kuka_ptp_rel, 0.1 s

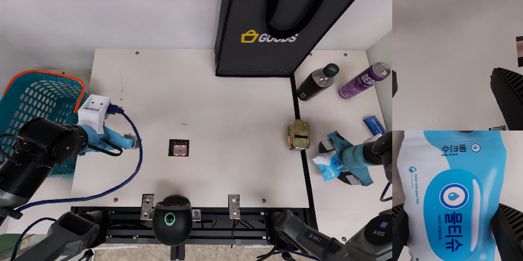R joints -43 88 -48 -2 50 24, 190 -469 181, 3 -8 -100, -89 -45 1, 76. L joints -24 71 -56 4 65 -13, 244 205 281, 27 -4 -96, -17 -98 0, 96. Camera 107 -24 835, 28 0 -96, 1 -100 0

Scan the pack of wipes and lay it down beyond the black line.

R: PTP_REL {A1 0.12, A2 -0.02, A3 0.12, A4 -0.10, A5 0.09, A6 -0.18}
R: GRIP(40.9)
L: GRIP(96.6)
